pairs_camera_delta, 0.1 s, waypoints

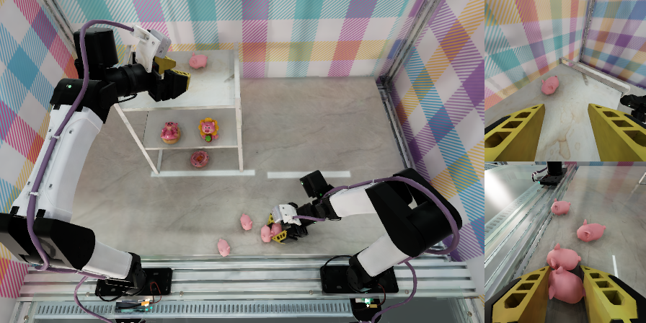R 93 203 847, -81 47 35, -26 -82 50, 38. L -147 -210 663, 70 -35 62, 67 62 -40, 57. Camera 854, -1 -50 -87

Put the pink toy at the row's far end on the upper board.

R: position x=+5 y=+4 z=-14 rotation rx=+0.5 ry=+0.3 rz=+0.3 grip=-7 | L: position x=-17 y=+59 z=-6 rotation rx=-8.1 ry=-16.9 rz=-15.9 grip=-5
